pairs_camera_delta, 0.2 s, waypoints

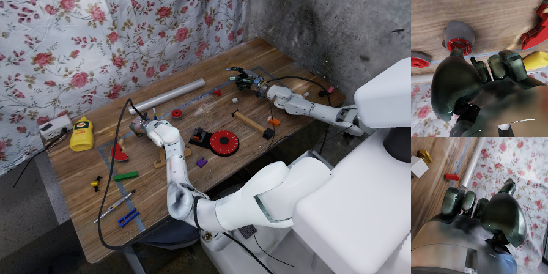R 121 -310 1275, -96 -17 -21, 7 58 -81, 95, tips 31 -106 245, 32 -223 245, 37 -138 147, 59 -137 142, 72 -143 123. L -266 -42 1210, 9 34 94, -92 -32 20, 27, tips -32 152 231, -31 189 229, -9 153 138, 12 156 132, 27 165 118. Camera 1002, 0 -59 -81

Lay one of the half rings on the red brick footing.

L: position x=-4 y=-17 z=-43 rotation rx=+0.5 ry=-0.6 rz=+0.2 grip=+2
